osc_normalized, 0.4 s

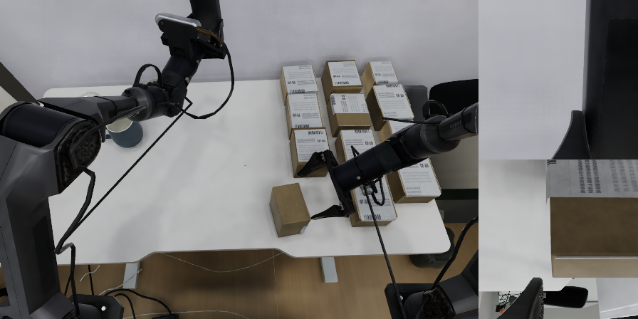R 243 -147 145, -11 70 -71, -99 -15 0, 99. L 584 72 343, 93 -37 7, -37 -93 -1, 62. Camera -1 3 770, 48 1 -88, -3 -100 -3

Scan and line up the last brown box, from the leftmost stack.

[-0.010, 0.056, -0.126, 0.000, 0.000, 0.000, -1.00, 0.000, 0.000, 0.000, 0.000, 0.000, 0.000, 0.10]
